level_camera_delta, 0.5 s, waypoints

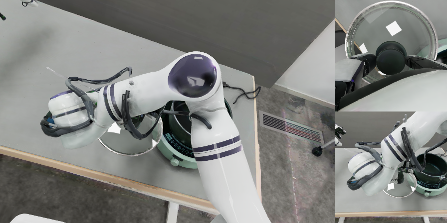R 95 632 387, -1 100 0, 67 0 74, 47, tips 5 38 158, 6 110 163, -11 70 90, -29 70 82, -48 72 76. Camera 801, 25 80 54, 96 -30 0

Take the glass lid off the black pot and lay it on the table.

R489564495500510499453t500499500i500501500
